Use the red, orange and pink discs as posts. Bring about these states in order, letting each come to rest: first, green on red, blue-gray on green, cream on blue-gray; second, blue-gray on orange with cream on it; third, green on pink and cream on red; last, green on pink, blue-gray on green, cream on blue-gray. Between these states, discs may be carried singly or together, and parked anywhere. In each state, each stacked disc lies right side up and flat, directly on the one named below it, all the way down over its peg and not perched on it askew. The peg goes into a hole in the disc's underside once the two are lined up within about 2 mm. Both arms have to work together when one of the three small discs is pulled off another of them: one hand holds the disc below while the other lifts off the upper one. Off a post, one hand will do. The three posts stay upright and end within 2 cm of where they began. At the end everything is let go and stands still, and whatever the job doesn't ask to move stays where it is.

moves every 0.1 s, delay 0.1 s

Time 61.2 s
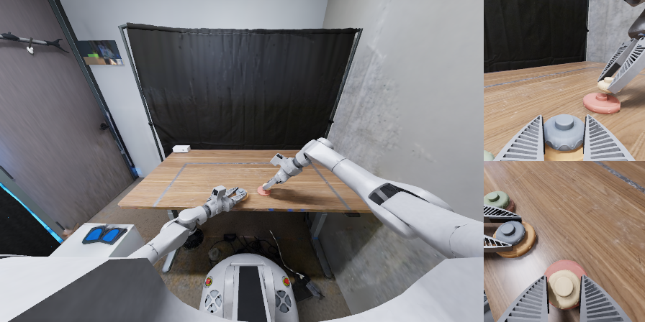C529 R532634412453582533558500582046e585573304 L498639407563521575576500435057e410586272 E500530

R495508504
R498504502
hold
hold
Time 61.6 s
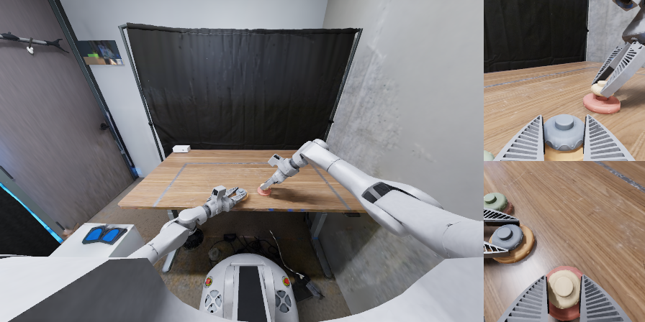C529 R530636414452581533558500582046e583573305 L498639407563521575576500435057e410586272 E500530

hold
hold
hold
hold
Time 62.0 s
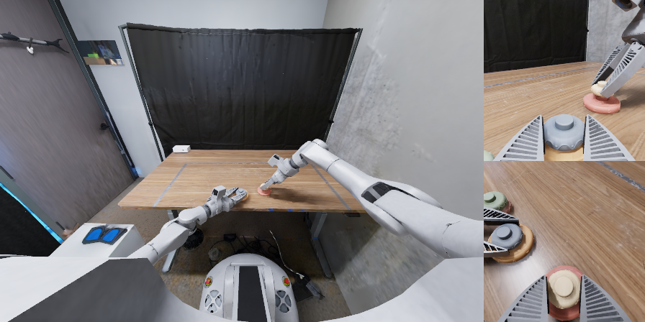C529 R530636414453582533557500582046e583573306 L498639407563521575576500435057e410586272 E500530

hold
R500502499
R500504499
R500506499
R500507498
R500507498
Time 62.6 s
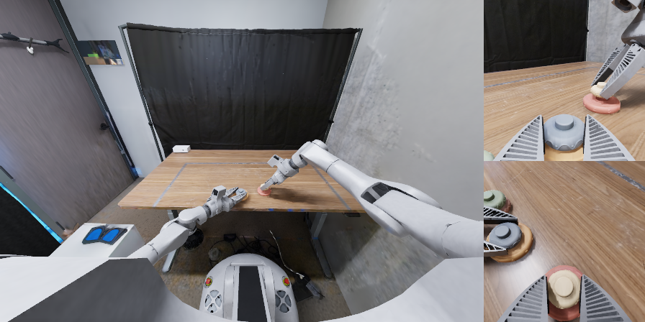C529 R530637414453582534557499582046e582573305 L498639407563521575576500435057e410586272 E500530

R500507499
R500507499
R500507498
R500505498
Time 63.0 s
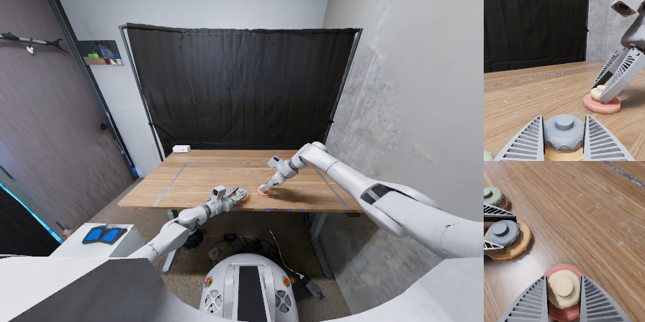C529 R530639414453582534557499582046e582574305 L498639407563521575576500435057e410586272 E500530

R501503498
R501503498
R500503498
R500502498
R501502498
R501502498
R500502499
R500500499500501500523
R500498500500501500523
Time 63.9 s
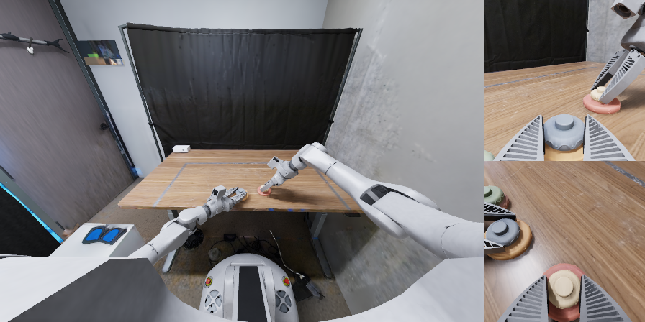C529 R530640414453582534557499582050e582574304 L498639407563521575576500435057e410586272 E500530

R503495498501502503515
R505491497504504505500
R507490492507507509500
R508491487508509511500
